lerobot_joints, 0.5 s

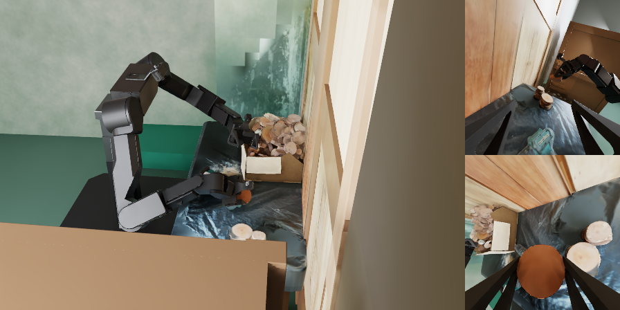R joints -14 35 8 -108 -69 -24 66, 450 -252 210, 56 50 -67, 6 -82 -57, 61. L joints 35 -37 -56 89 66 -30 -1, 439 34 247, 34 -94 5, -90 -31 31, 84. Camera 546 -1549 1284, -9 82 -56, 99 11 0
{"right_j1.pos": -14.3, "right_j2.pos": 35.3, "right_j3.pos": 8.4, "right_j4.pos": -107.7, "right_j5.pos": -69.1, "right_j6.pos": -24.3, "right_j7.pos": 66.3, "right_grip.pos": 61, "left_j1.pos": 35.0, "left_j2.pos": -36.8, "left_j3.pos": -55.7, "left_j4.pos": 89.2, "left_j5.pos": 66.3, "left_j6.pos": -30.4, "left_j7.pos": -1.2, "left_grip.pos": 84}

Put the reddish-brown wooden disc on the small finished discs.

{"right_j1.pos": -3.8, "right_j2.pos": 44.4, "right_j3.pos": 13.2, "right_j4.pos": -107.1, "right_j5.pos": -47.5, "right_j6.pos": -14.1, "right_j7.pos": 51.3, "right_grip.pos": 48, "left_j1.pos": 34.9, "left_j2.pos": -37.1, "left_j3.pos": -55.6, "left_j4.pos": 89.2, "left_j5.pos": 66.7, "left_j6.pos": -30.2, "left_j7.pos": -1.4, "left_grip.pos": 85}
